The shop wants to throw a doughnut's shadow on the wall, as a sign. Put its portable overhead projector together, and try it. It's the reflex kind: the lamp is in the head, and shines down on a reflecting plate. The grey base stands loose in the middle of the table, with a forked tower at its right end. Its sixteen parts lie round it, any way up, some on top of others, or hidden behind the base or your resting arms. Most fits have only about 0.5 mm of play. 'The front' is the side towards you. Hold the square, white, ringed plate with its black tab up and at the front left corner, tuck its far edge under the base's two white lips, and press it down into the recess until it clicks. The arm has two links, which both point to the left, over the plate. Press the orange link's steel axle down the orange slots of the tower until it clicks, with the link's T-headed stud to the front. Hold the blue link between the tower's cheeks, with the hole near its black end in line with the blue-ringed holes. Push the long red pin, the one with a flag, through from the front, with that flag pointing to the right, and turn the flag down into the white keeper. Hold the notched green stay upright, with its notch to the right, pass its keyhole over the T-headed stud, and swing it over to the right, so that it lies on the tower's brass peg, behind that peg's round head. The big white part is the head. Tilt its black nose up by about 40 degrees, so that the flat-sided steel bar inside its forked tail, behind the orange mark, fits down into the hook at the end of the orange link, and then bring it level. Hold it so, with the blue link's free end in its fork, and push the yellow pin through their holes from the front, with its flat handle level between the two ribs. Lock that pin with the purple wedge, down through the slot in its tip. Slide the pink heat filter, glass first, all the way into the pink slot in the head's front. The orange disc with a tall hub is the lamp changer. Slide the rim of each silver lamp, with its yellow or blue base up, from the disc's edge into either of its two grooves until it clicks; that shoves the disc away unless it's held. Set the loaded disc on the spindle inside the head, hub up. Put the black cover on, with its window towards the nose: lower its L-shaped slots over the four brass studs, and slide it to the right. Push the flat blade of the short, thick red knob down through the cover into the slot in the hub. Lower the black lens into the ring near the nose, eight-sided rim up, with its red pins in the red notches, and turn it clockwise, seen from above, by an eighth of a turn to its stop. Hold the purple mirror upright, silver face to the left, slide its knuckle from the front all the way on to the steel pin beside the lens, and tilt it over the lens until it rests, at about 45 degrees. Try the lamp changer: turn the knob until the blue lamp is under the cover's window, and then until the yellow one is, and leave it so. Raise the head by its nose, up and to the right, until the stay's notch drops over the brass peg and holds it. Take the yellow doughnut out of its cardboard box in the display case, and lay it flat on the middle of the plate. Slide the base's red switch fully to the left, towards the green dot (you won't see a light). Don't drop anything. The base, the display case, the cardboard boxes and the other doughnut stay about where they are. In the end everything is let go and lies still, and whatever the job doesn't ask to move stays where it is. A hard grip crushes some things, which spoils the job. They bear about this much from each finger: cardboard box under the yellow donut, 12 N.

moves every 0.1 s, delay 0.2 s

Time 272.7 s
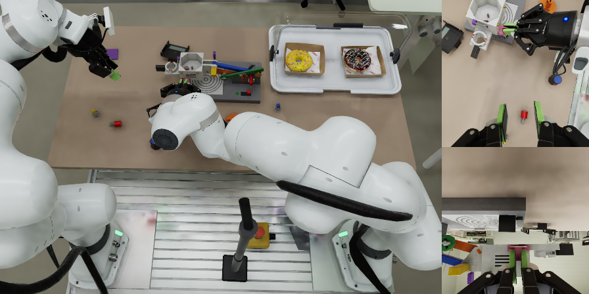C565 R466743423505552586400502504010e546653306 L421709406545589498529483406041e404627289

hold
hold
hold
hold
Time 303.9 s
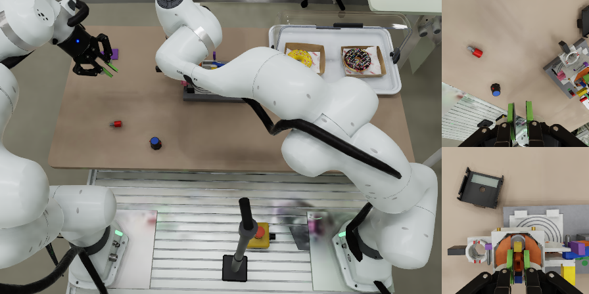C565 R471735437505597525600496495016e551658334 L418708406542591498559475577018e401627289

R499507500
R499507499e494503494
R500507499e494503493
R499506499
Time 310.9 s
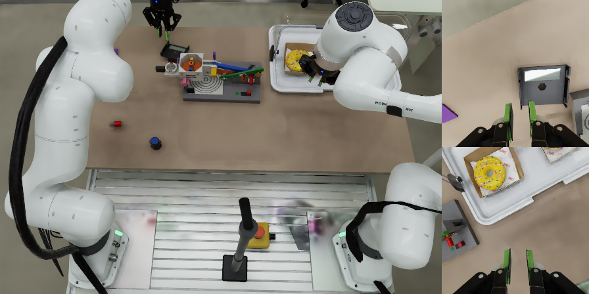C565 R566716403505597526588508452025e647635302 L445746473493597477595500470026e417668374

hold
L499511497
L499519495
L499523495
L500511497
L499506498
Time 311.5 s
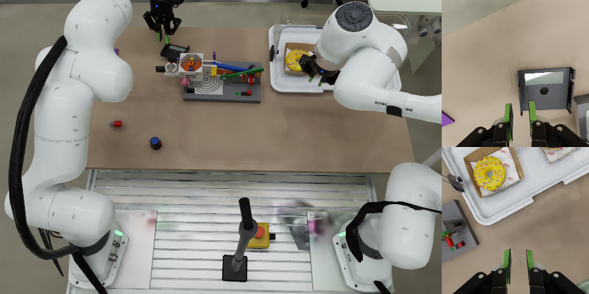C565 R566716403505597526588508452025e647635302 L444753472493597477595500470026e417667374

L499507497
L499510497
L500509498
L500505498
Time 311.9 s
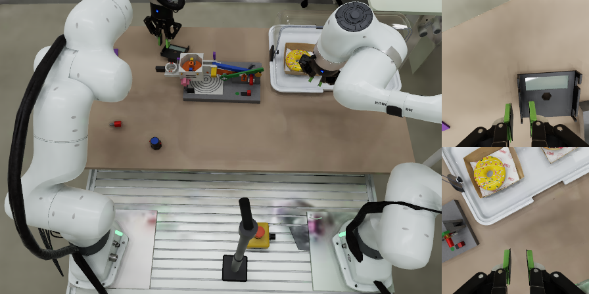C565 R566716403505597526588508452025e647635302 L444756471493597477595500470026e417666374

L499506498
L499507498
L499506498
L500503499
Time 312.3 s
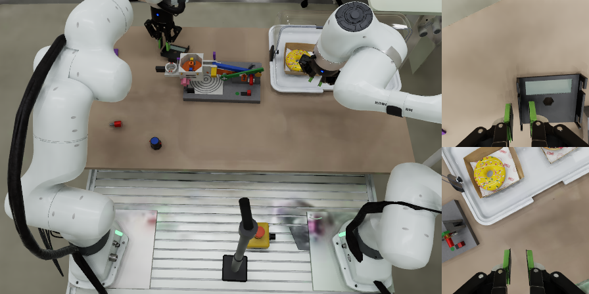C565 R566716403505597526588508452025e647635302 L444758471493597477595500470026e417666374

hold
hold
hold
L500500499500500500475
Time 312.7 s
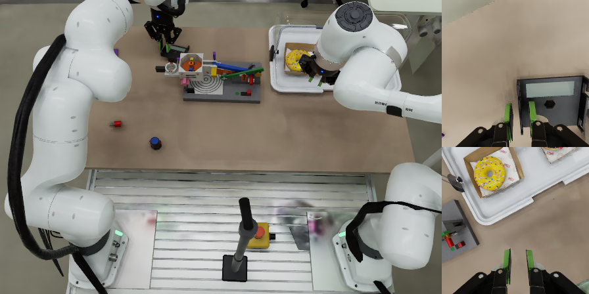C565 R566716403505597526588508452025e647635302 L444759470493597477595500470026e417666374

L500499499500500500475
L500500500500500500477
L500500500500500500486
hold
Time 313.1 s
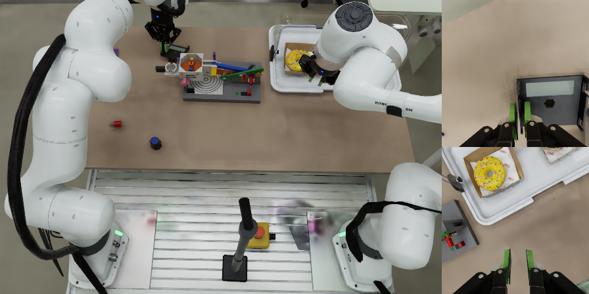C565 R566716403505597526588508452025e647635302 L444759470493597477595500470009e417666373

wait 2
R496498501499502504500 L500492500
R492495503499504507500 L500484500
R488492504498505510500 L502471499500500497497
R486491504498506512500 L504464497501499494497
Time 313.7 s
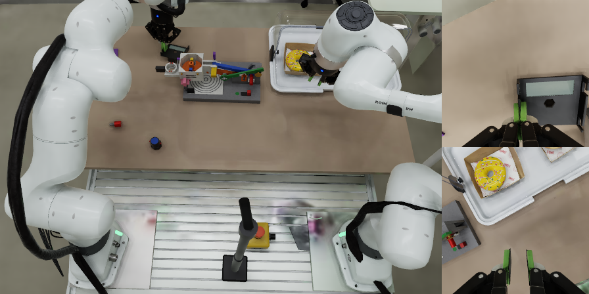C565 R566715404503597525586510450025e647635302 L444758470493597477595500470004e417665373

R484490505497506513500 L505463495501497491497
R484490506497507514500 L506465494501497490497
R482489506496507514500 L509467494501497489497
R482489505496506513500 L510467494501497489497
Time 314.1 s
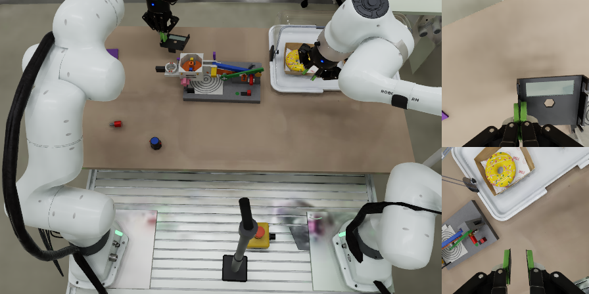C565 R560711406489597524578523442025e649636303 L446744469502598478596492473004e414659370

R483489505495506513500 L509466493501497489497
R483489506495507514500 L508466493501497489497
R483489506495507514500 L509466493501498489497
R483489506495506513500 L510466493501498490497
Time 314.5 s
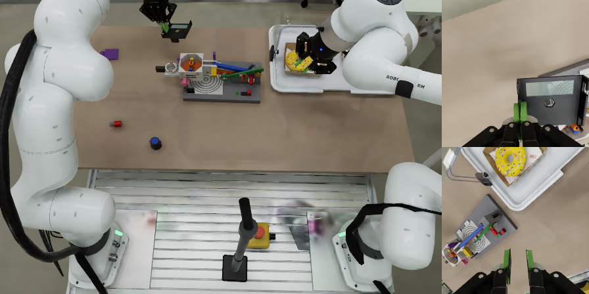C565 R554707409473594521566534433025e650637305 L450730467519596480595477477004e410652365

R482488505495506513500 L510466493501497490497
R483489506494506513500 L511466492500497489497
R483489506494506513500 L514469490500497489497
R483489506493506513500 L517471489500498489497
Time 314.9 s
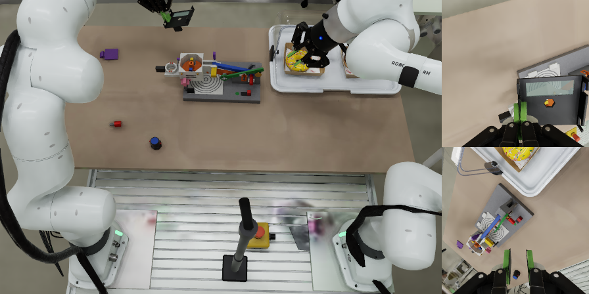C565 R546701413456588518550541423025e651638309 L454714464536592483590461482004e407646359

R482488506493506513500 L522476486501498489497
R483488506493505513500 L524479484501497489497
R483488506493505513500 L527486482501497490497
R483488506493505514500 L529490481501497489497
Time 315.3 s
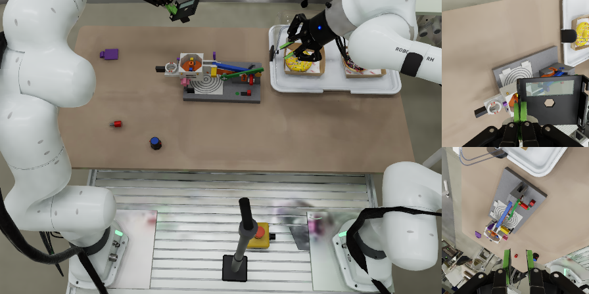C565 R540696416442580516535541416025e653640313 L463703459550585484584447485004e406641352

R483489506492505513500 L530495481500497489497
R484489506492505513500 L529498480500497489497
R487491505492504513500 L530499480501498489497
R490493503492504513500 L531499480501498489497
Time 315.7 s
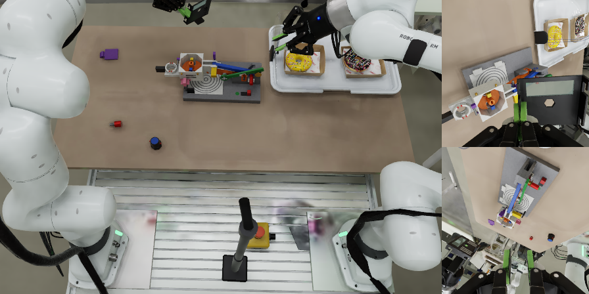C565 R533691419429570513520537409025e655642318 L475701451564576486575435489004e407636344

R494497502491504513500 L530499480500498489497
R494496501491504513500 L530499481500498490497
R494497501491503512500 L530498481501497490497
R494497501491503512500 L531498480501497489497
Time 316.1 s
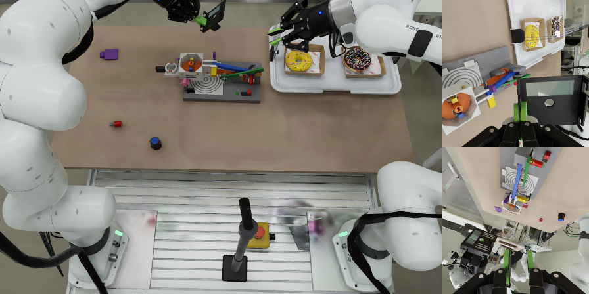C565 R531689420419557511508529404025e659647322 L487700443575565488565424492004e408632337

R496499501494502508500 L518499488500499493497
R496499500495501507500 L515500490500499495497
R496498500494501507500 L516497492500499494497
R496498501494502508500 L521498486500499493497
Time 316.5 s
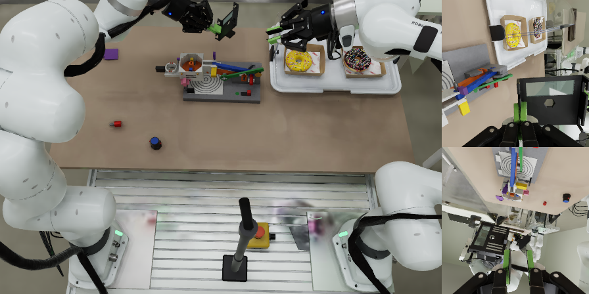C565 R529688420413548509502521402025e663652326 L495700437582557491557418494004e409631332

R497500500497501505500 L512500492501499496497
R497499499496501505500 L507498495501499493497
R497498500494501507500 L509497495500499490497
R497498501494501508500 L510500492499499489497
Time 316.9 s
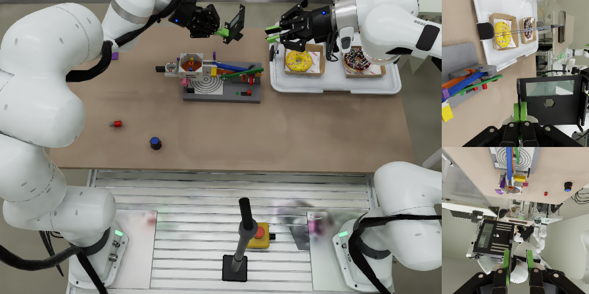C565 R528687421409541508498513401025e666656328 L501700434587549492549413495004e409630330

R497501500497500506500 L507499494500499493497
R497500500497500505500 L507497496500499493497
R497499500496501505500 L507496495500499492497
R497499501495501506500 L508498495500499491497
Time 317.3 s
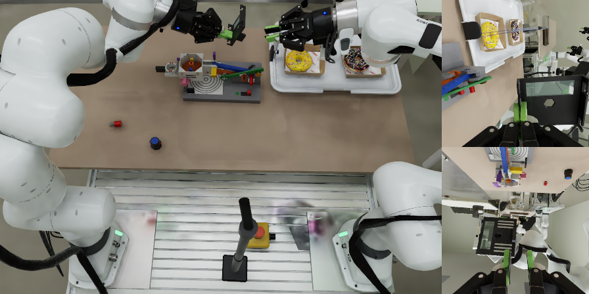C565 R527686421406533506496507400025e668660331 L504700432592538494538407498004e409630330

R497499500495501506500 L507499495500499491497
R497500500496500505500 L506498497500499493497
R498500500498500502500 L504499498500500496497
L502498499
